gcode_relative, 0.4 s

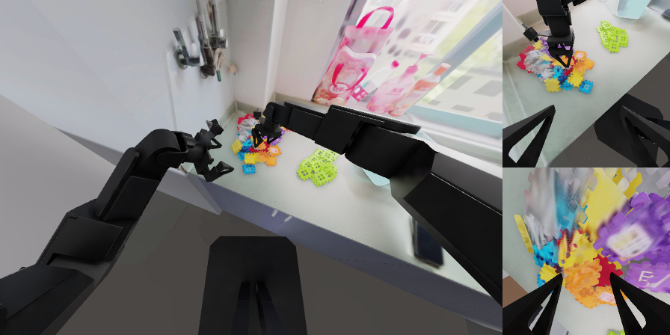R 637 -28 34, -11 24 -96, 51 -82 -26, 72. L 470 108 163, 34 -63 -70, -89 -47 -1, 99. Base. Camera 218 23 531, 51 0 -86, 1 -100 1

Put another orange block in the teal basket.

T1 G91 G1 X3.0 Y-5.9 Z-1.2 A1.8 B1.0 C-0.1 S54.3
M100 (base) 0.0 0.0 -0.1
